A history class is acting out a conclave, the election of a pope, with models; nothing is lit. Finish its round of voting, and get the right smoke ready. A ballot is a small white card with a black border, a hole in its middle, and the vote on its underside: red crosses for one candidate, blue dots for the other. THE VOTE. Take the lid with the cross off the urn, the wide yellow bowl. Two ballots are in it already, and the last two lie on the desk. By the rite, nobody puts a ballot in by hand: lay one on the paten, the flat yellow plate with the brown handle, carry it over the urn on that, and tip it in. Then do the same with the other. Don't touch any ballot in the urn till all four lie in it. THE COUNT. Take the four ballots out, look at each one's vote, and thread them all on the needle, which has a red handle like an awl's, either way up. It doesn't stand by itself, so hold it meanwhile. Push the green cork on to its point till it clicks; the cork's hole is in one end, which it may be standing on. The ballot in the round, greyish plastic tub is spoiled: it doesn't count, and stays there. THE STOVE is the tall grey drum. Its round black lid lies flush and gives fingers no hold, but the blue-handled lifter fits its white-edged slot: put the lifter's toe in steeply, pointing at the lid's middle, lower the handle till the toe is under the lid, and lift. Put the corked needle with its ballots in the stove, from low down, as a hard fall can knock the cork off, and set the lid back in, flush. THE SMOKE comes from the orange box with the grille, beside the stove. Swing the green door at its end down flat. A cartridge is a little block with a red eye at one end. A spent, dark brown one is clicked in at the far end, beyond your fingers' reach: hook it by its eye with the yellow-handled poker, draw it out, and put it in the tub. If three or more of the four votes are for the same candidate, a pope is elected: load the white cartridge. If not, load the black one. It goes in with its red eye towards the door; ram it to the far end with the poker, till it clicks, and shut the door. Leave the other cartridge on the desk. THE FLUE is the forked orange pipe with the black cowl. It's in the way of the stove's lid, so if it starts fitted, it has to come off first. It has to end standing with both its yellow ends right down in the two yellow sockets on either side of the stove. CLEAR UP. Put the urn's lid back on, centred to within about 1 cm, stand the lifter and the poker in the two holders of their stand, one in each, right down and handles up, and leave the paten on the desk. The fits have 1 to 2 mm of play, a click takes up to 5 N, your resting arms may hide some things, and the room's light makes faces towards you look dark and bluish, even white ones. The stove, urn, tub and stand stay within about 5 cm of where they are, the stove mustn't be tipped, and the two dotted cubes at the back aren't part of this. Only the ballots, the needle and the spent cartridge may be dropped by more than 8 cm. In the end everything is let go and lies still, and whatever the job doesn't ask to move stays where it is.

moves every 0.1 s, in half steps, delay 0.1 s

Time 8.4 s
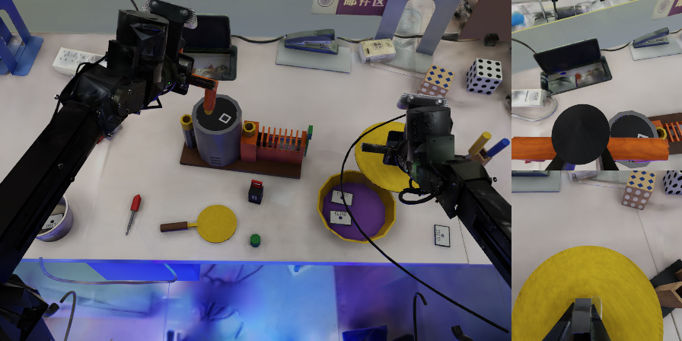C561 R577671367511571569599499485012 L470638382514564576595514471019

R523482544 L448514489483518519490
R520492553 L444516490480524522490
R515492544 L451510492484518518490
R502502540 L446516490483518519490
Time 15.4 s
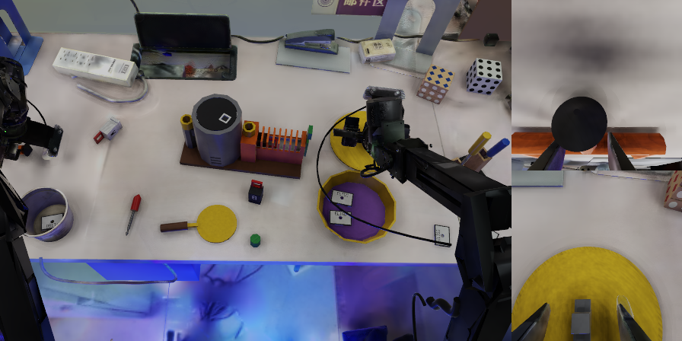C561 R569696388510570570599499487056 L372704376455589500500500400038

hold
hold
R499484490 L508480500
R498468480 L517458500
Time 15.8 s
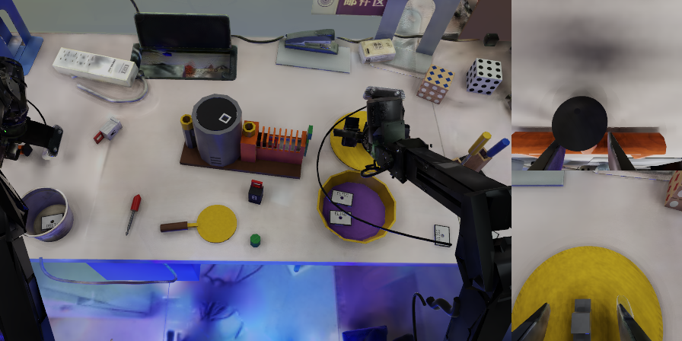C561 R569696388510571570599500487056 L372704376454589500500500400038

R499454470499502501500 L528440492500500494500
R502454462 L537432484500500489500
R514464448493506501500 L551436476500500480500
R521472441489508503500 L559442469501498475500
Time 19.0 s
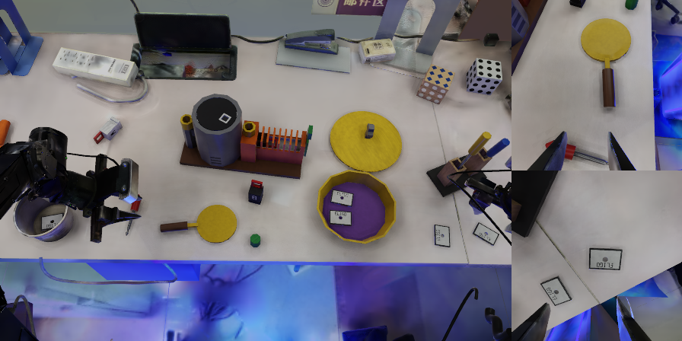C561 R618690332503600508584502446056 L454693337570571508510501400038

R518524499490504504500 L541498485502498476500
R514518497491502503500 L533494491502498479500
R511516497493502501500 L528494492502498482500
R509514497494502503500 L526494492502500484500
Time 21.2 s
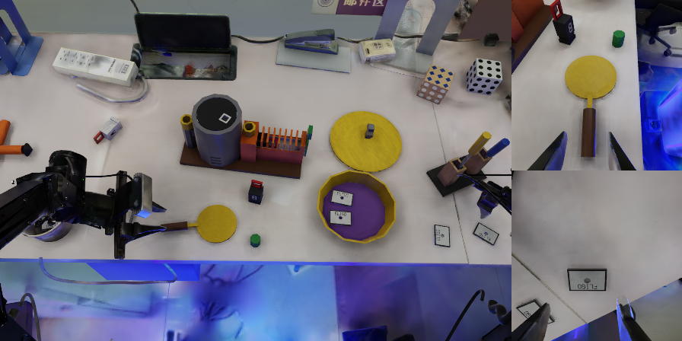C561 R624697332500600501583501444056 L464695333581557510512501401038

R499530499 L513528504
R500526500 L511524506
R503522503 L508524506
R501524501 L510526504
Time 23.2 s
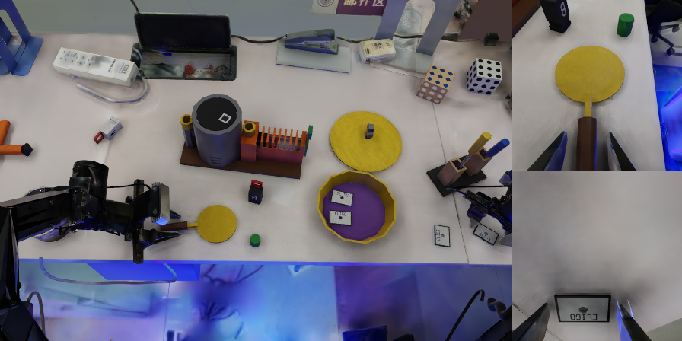C561 R624707332500600501583501444056 L470705334581557510511500401038

R500504500
R501504501
R501504501
R500504500 L500500500500500500461
R500504500 L500500500500500500461
R501504501 L500498500500500500475
R501504501 L500498500500500500485
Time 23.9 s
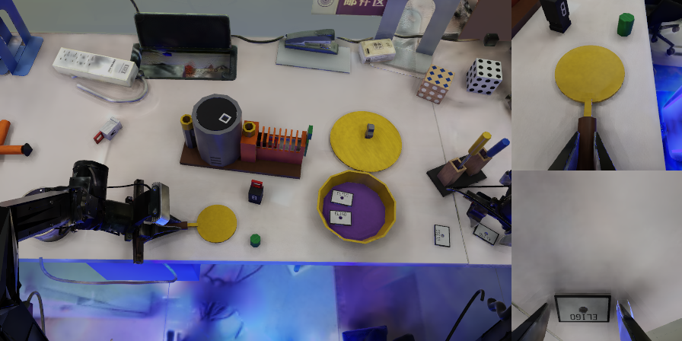C561 R624707332500600501583501444056 L470705334581557510511500401016

R500504500 L500500500500500500485
R501504501 L500500500500500500485
R501504501
R500504500
R501504501
R501504501
R501504501
R501504501
R501504501
R500504500
hold
R501504501
R501504501
R500504500
R500504500
R501504501500502500494
R501504501500502500494
R499504501500502500487
R497504503501500501487
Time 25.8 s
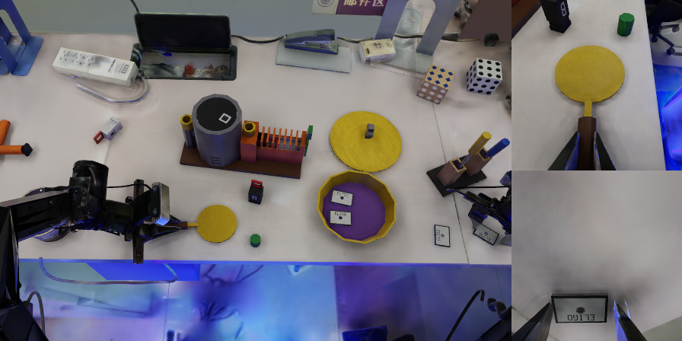C561 R624707332501600500582499443048 L470705334581557510511500401016

R499504501500500500487
R497504500499500501487
R497504500500500503494
R496504501500500503494
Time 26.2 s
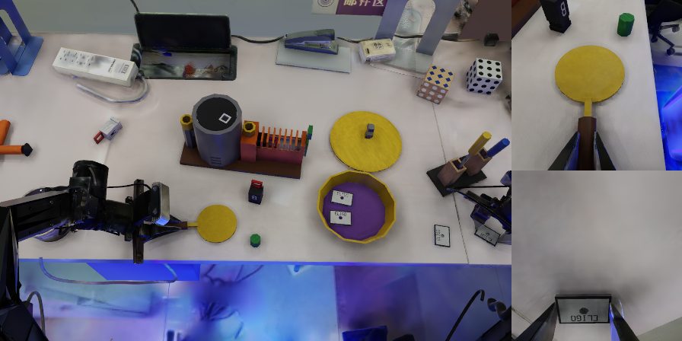C561 R624707332501600501582499443043 L470705334581557510511500401016

R497504500500500503494
R497504500499502501504
R497504500
R497504500
R496504501
R496504501
R496504501
R496504501
R496504501
R496504501
R496504501
R496504501
R496504501
R494482500 L500486500
R494460500 L500470500
R475448494500498503500 L501456499
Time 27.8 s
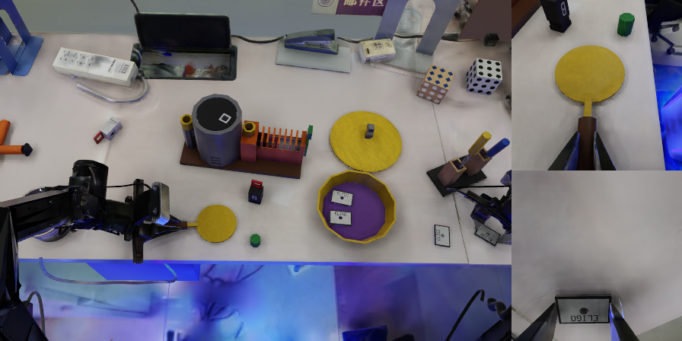C561 R624706332501600500582499443043 L470703334581558510512501401016

R456444489501496501500 L500450497
R435454485500494503500 L504460493
R427464479497494503500 L507470493499498499490
R434470480499494501500 L509480495
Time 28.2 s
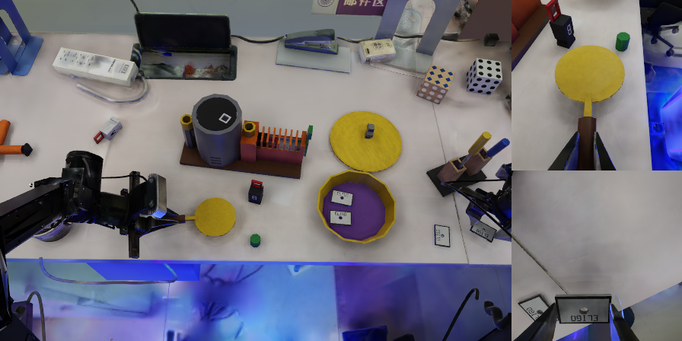C561 R615698330501600500585500447043 L470696334581558511512501401016

R434472480499494501500 L517484492499492499490
R430472482499494501500 L526486486499488499490
R434474483 L527486491500488497490
R434474483499496501500 L533484491501484496490
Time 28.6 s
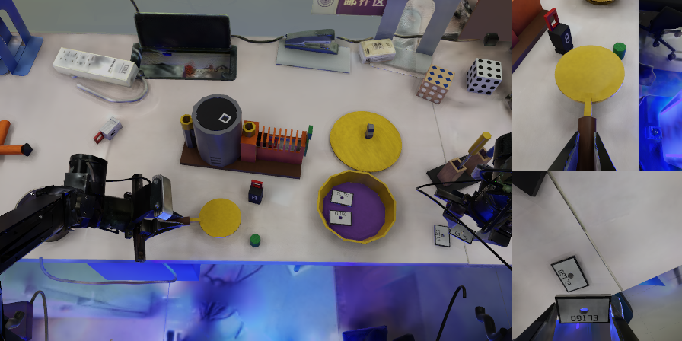C561 R602694328500600500588500452043 L474694331580558514517500401016

R431474483500496500500 L540484487500480497490
R435476485500496500500 L540480489501482499490
R435476485499496501500 L540480492503480497490
R431476486497496500500 L543482490503478497490
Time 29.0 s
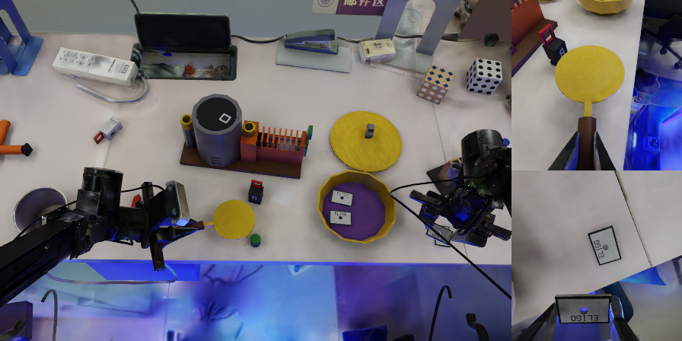C561 R590690326500600501590500456043 L481691328578558522527500404016

R434478486497496500500 L543484490501478496490
R437478489500496500500 L543482492501476496490
R432478490500496500500 L544484491501476499490
R437478492 L541484491503478497490
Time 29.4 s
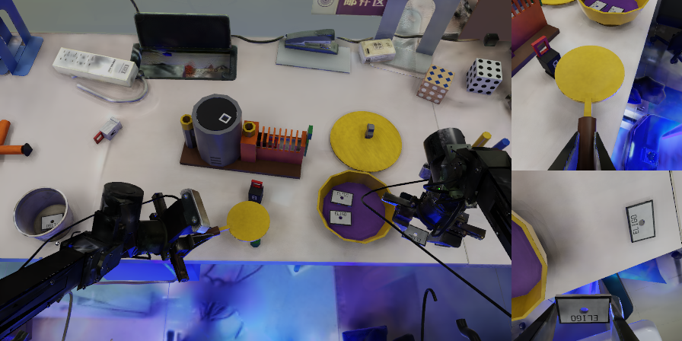C561 R577688324500600500592500461043 L489690324575558531539499408016

R435480493500496500500 L540486492503476497490
R431482494499496499500 L544486491503474497490
R436484495499496499500 L541486491503478497490
R438486496499496499500 L540486492503476494490
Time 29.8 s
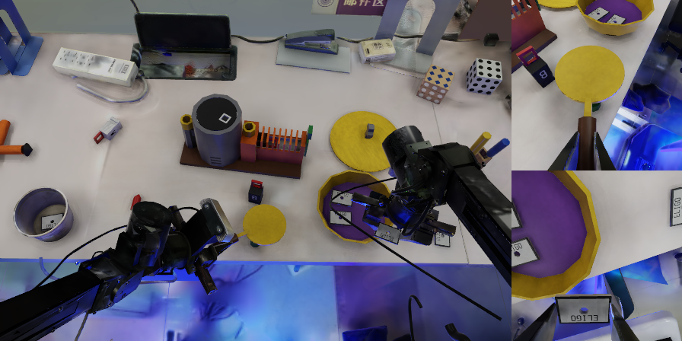C561 R563685324500600500594500465043 L498689320570559539549500413016

R434486497499496499500 L543488492503474494490
R436488497499496499500 L541488491504476496490
R436488497499496499500 L541490494503476497490
R432488499499496499500 L544488494504474496490
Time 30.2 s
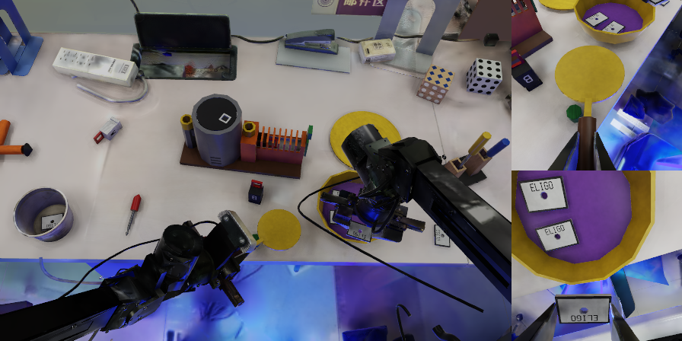C561 R551684325500600500595500469043 L505689316564560548560500420016

R436490500500496500500 L543486495504476493490
R445490500500496500500 L535488496503478494490
R452490502 L531488501503480494490
R456492501499498499500 L525490501503482494490
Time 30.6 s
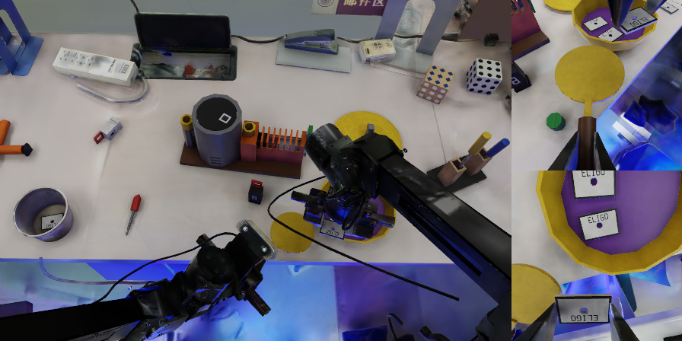C561 R539684326500600501596500473043 L512689313559559555568500427016

R466492499499498499500 L520492500504486496490
R476492498 L514492503504488496490
R482492498499498499500 L513490504504490496490
R484494498 L513490504504492496490
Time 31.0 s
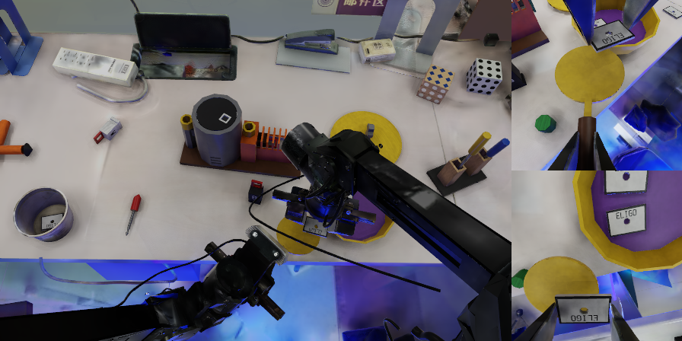C561 R533684326500600500597500475043 L515690312556559558572500431016

R487494498 L513490504504492496490
R487492498 L510490504503492497490
R487492498501500499500 L510490504503492497490
R486492497 L510492504503494497490
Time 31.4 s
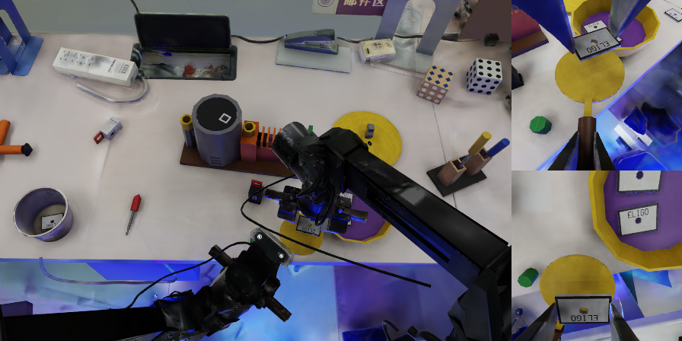C561 R530684327500600500597500475043 L517689311554559560574500433016

R492492497 L507494504503494497490
R499492499 L503492506503496497490
R503492500 L501490507503496497490
R503492500 L501492507
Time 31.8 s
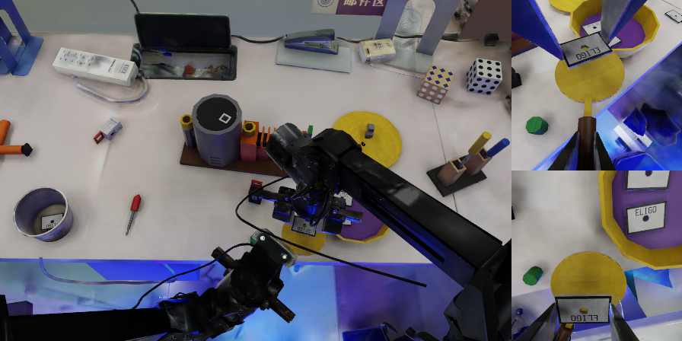C561 R529684327500600500597500476043 L518690311554559560575500434016

R503492497 L501492507
R503492497 L501490507
R503494497 L503492506
R501494499 L503492503
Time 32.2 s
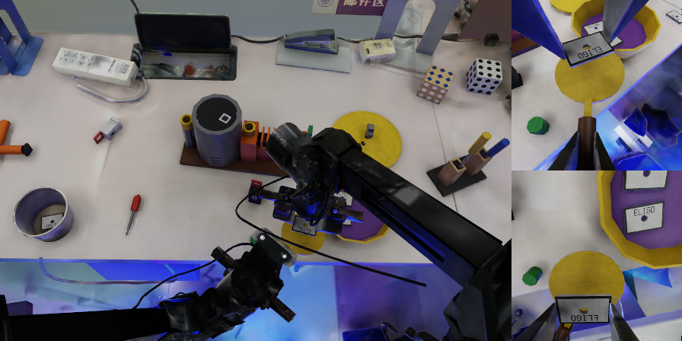C561 R529684327501600500597499475043 L518689312553559561575500434016

L501494501
hold
hold
hold
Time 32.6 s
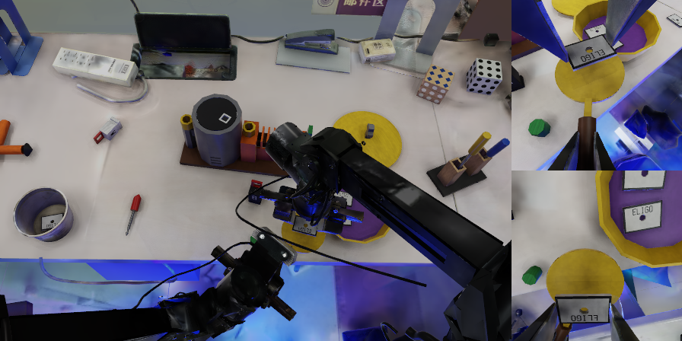C561 R529683326501600500597499475043 L518689312553558562576500435016

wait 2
R499512501
R499520501
R499524501
R500518503
R500518503
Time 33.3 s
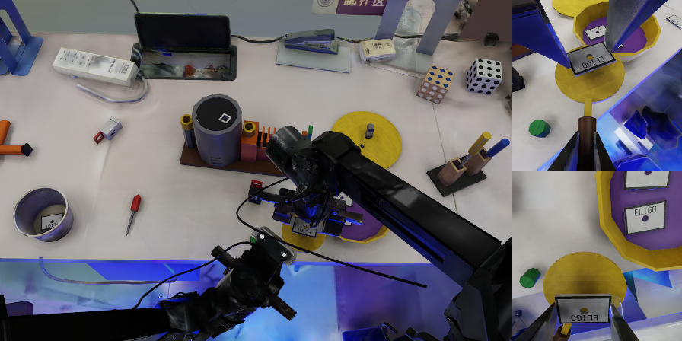C561 R529686326501600501597499475043 L518689312553558562576500435016

R500520503
R500522503497500500500
R500522503
R500520500
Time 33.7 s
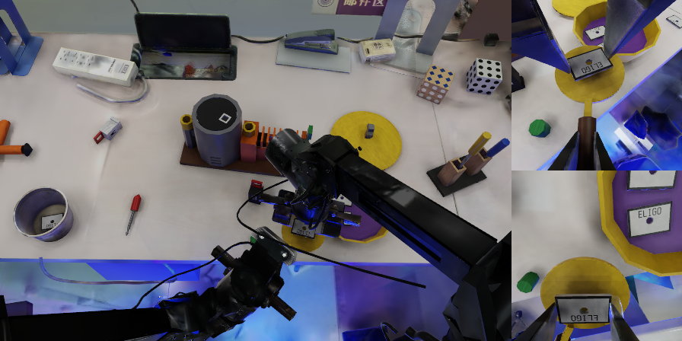C561 R529688327501600501597499475043 L518689312553558562576500435016

R500514500
R500508500
R500508500
R499508499
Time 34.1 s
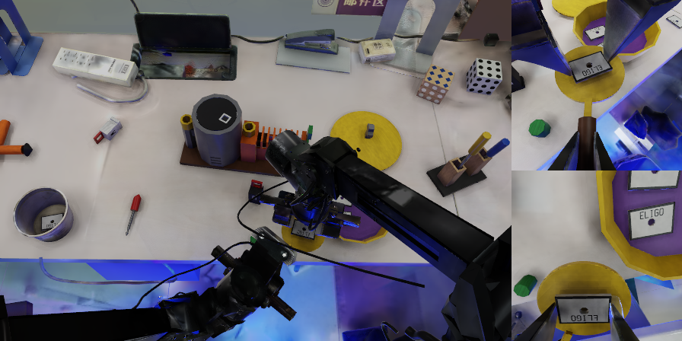C561 R529689327501600501597499475043 L518689312553558562576500435016

R499508499
R499506499
hold
hold
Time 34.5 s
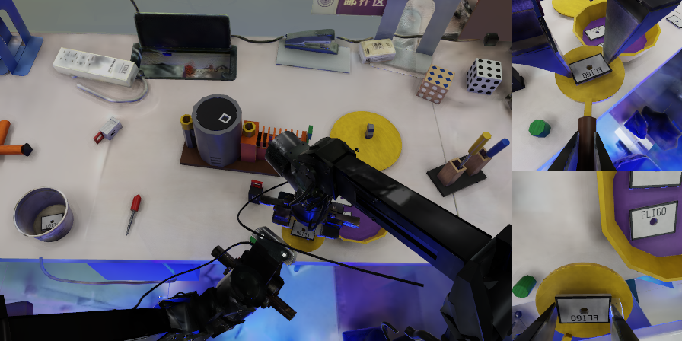C561 R529690327501600500597499475043 L518689312553558562576500435016

hold
hold
R500500500500500500514
R500500500500502500514
R500500500500500500510
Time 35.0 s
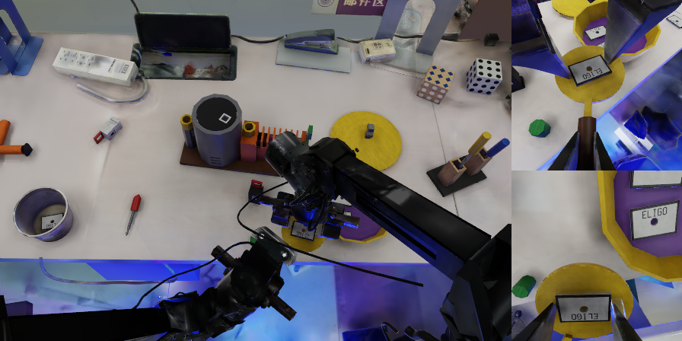C561 R529690327501600500597499475055 L518689312553558562576500435016

hold
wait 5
R503478500
R503456500
R524456499504500499500
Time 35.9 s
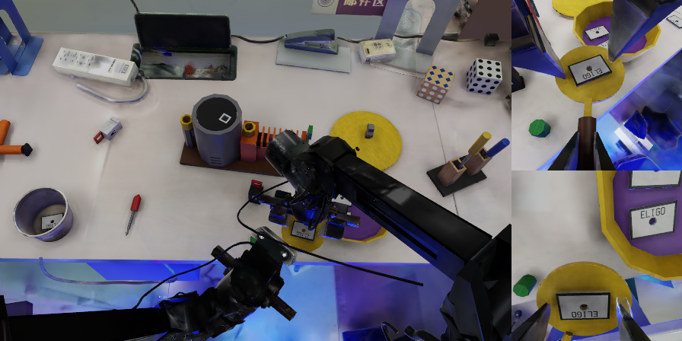C561 R529687327501600500597499475056 L518689312553558562576500435016

R544468497509498497500
R568486499513498496500 L511502514
R578496503517496495500 L521502527
R571500507517496495500 L528502532
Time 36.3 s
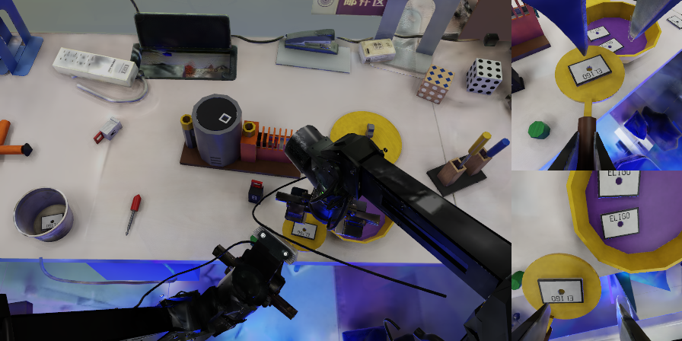C561 R540684326502600505597499475056 L519689314553558562576500435016

R568500510518494496500 L530500535
R572504508518494496500 L535502539
R573502507520494495500 L533502540503502500490
R572504508520494495500 L535502539
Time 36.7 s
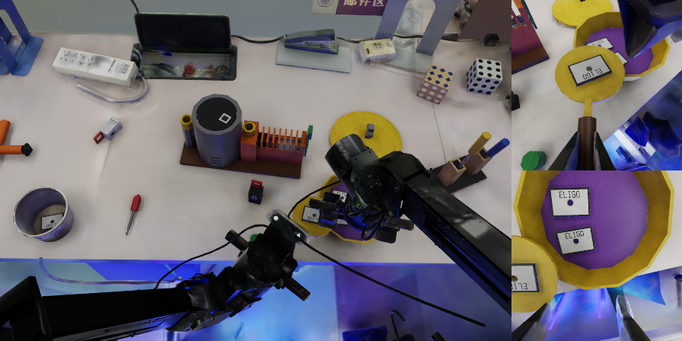C561 R554685326504599515597500477056 L525689321553557563577500436016

R573506510521494496500 L536502537
R571508510520496495500 L536502537
R571508510520494495500 L530504532
R571510510520494495500 L525504526
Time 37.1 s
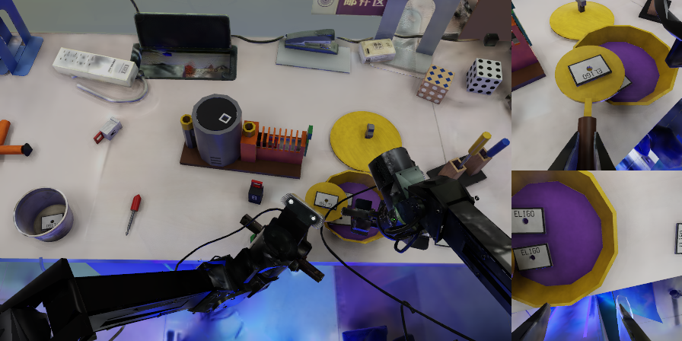C561 R567687326505597525598500479056 L531689329553556563577500436016

R571510510518494496500 L521506522
R569512511518492496500 L521506522
R569514511518492496500 L521508524
R565514510518492496500 L521506522
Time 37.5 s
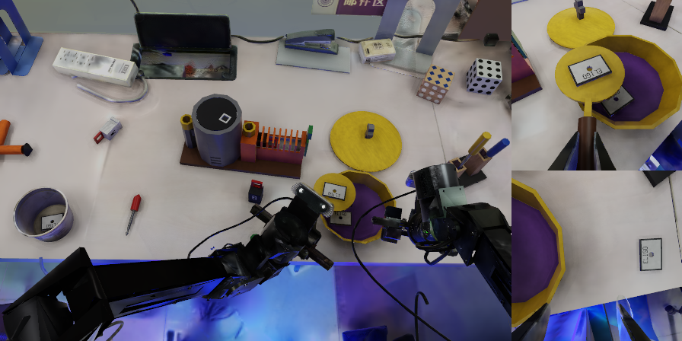C561 R582691326507594534598500480056 L535689333553556563577500436016

R565514510520492495500 L515504513501502507490
R566516511520492495500 L513502504503504511490
R562514513518492496500 L508500503503502514490
R554512512517492495500 L507498499505502523490
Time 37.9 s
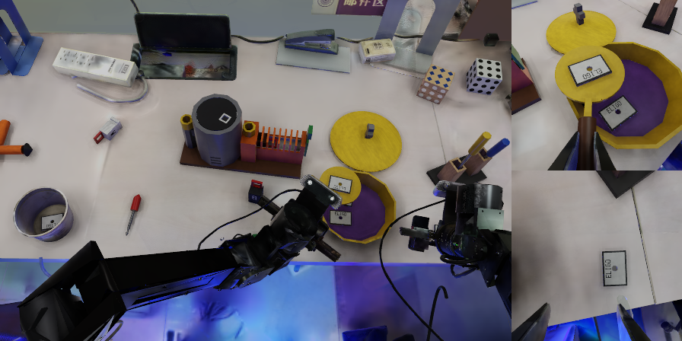C561 R595695326509590543598500481056 L537688336551557564576503436016

R548508512516492496500 L506494497506500530490
R529504510511494497500 L501498496504502524490
R511498512509494497500 L500498494505502528490
R500496508506496500500 L503496494506500535490
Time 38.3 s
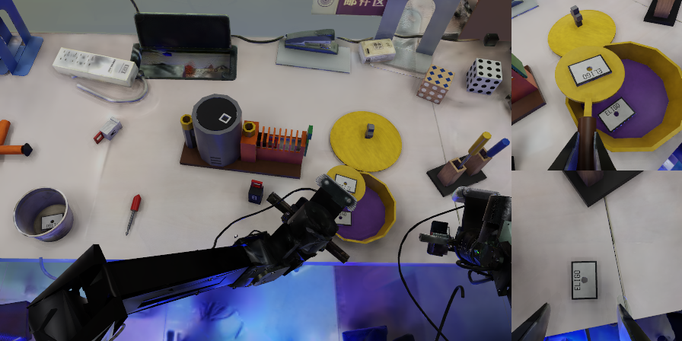C561 R601697327509587548599499484056 L539686336543562566575516436016

R498496507 L506490494509500541490
R498496507 L503492492508500543490
R500496506 L496494496508500543490
R499496504 L494496497508500540490
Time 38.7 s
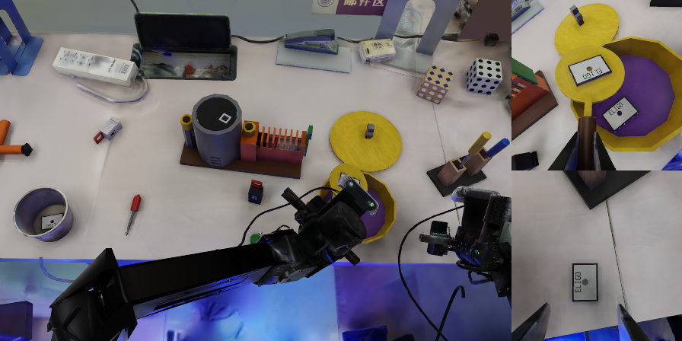C561 R601697327509587549599499484056 L541682335529565570569536437016

L494498497506500533490
L494498497506500530490
L496494499506500530490
L496494499505500526490
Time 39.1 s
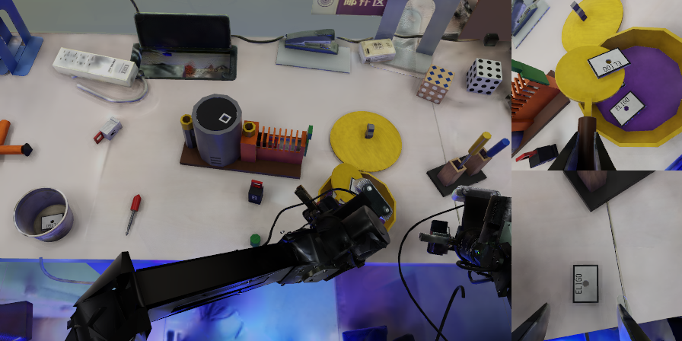C561 R601696327508587549599499485056 L542681335518566573562550439016

L494498497504500521490
L494500497502498520490
L494502500503498514490
L493504498501500510490
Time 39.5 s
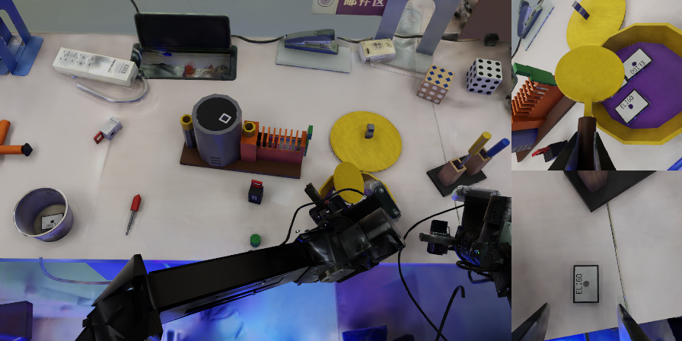C561 R601696327508587549599499485056 L543679334512566574557556440016

L493504501501500507490
L493504501
L493504501
L494504500
L496504501
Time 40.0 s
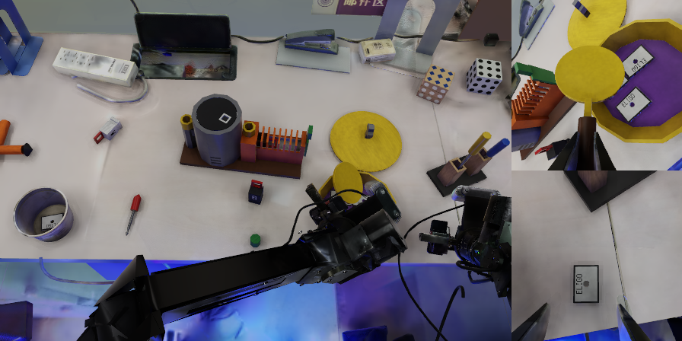C561 R601696327508587549599499485056 L542680334511566574556558440016

hold
hold
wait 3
R500516503500500500494
R500530506500498500494
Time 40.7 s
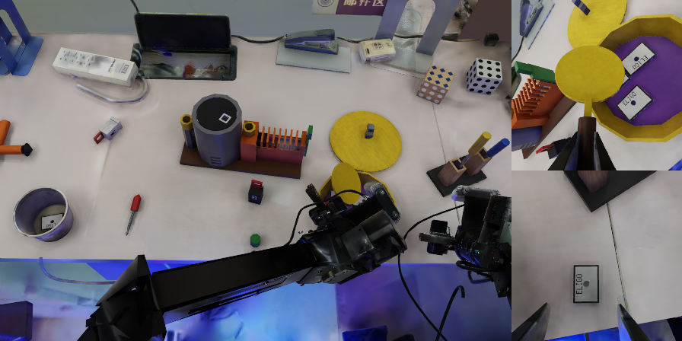C561 R601697328508586550599499485054 L542680334510566574555558441016

R501528504500498500489
R501524504500500500492
R503522506500500500495
R500524503
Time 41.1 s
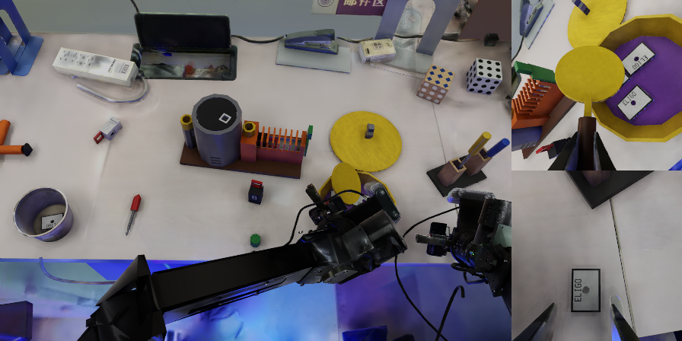C561 R601702328508587549599499485044 L542680334510566574555558441016

R500518503
R500516503
R501518501
R501518501
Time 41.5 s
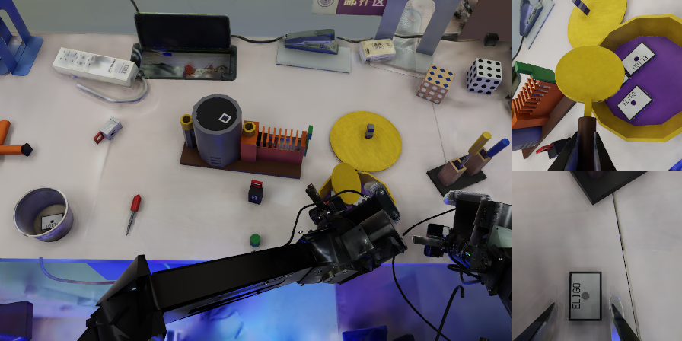C561 R600705329508587550599499486044 L542680334510566574555558441016

R501518501
R501512501
R501506499
R500506497
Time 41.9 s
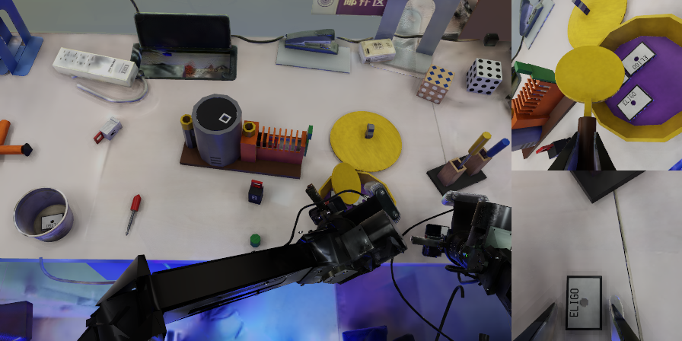C561 R601706330508586550599499486044 L542680334510566574555558441016

R500506497
R500506497
R500506494
R500504494
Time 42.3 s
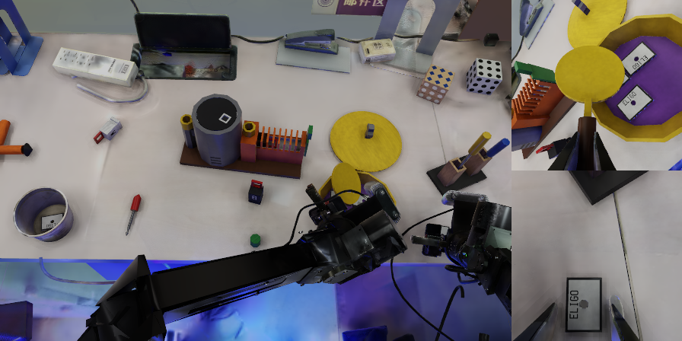C561 R601706330508586551599499486044 L542680334510566574555558441016

R500504494
R500504494
R500504494
R500504494
R499504496
R499504496
R499504496
R499504496499500501494
R499504496499500501494
R499504496499500501487
R497502497499498501487
R497502497499498501487
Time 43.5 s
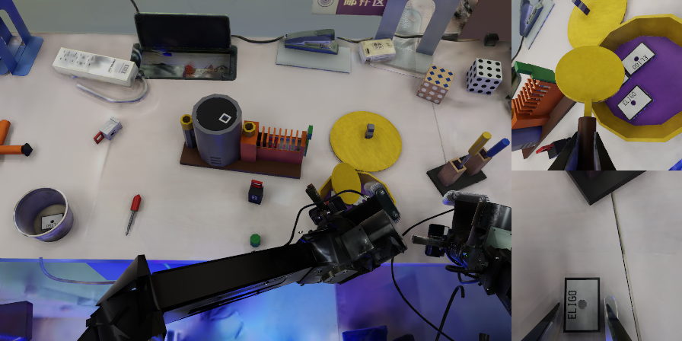C561 R601706330508586551599499485030 L542680334510566574555558441016

R497502497499498501487
R497502497499498501494
R497502497499498501494
R497502497499498501494
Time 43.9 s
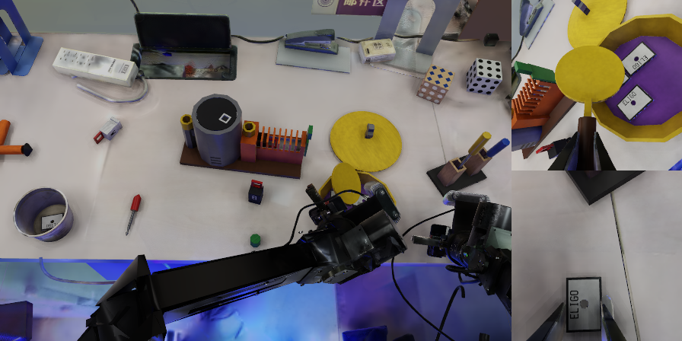C561 R601706330508586551599499485029 L542680334510566574555558441016

R497502497499500501504
R496502499
hold
R497480500 L489498500494506494490
R496458499 L479498498492512489490
R482444504501492499500 L466494497488522479490
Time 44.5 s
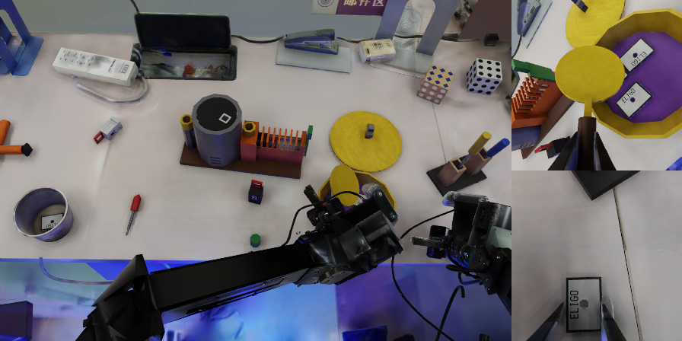C561 R599706327505589546599501486029 L539682334513568572554556437016

R473430521510486496500 L465486498486528471490
R458432526514480495500 L469488497486530471490
R447438526511476495500 L476492495488528473490
R451446525511478495500 L485496493489524477490
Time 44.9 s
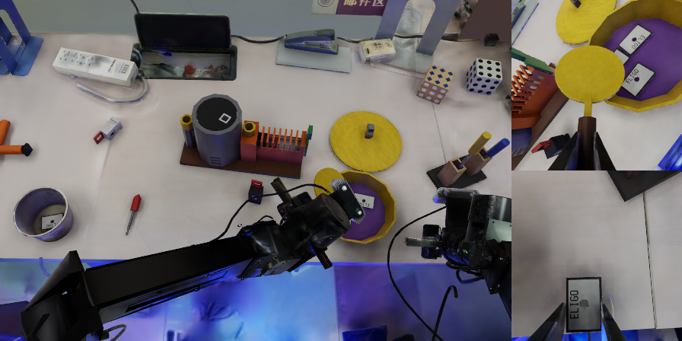C561 R590697327499589545600502499029 L530681334532571563551542425016

R450448526513478496500 L485498490488526479490
R446448527513476496500 L480498491488526476490
R448448530516478496500 L480498491489524477490
R444450529516478496500 L480498491491524479490
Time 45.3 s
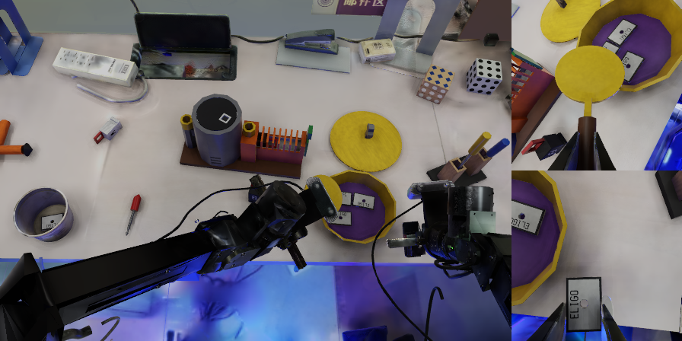C561 R579692327491589544599502515029 L524682333547571552546531417016

R439450528514476497500 L480500488489528477490
R443452530514478497500 L482500490489526477490
R440456530514476497500 L480502491489526477490
R433458528516474499500 L479504487489528477490
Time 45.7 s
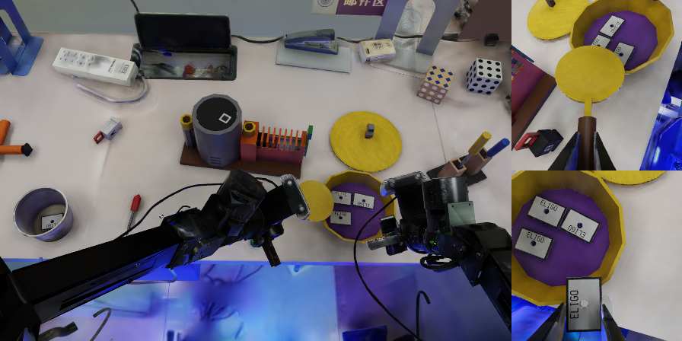C561 R567688328484589542595502532029 L518684332560569540538519410016

R440460530516476499500 L480504485491526479490
R437462530514476500500 L480506485489526477490
R429464530516474502500 L478506485489528474490
R434466530516476502500 L479506487492526477490
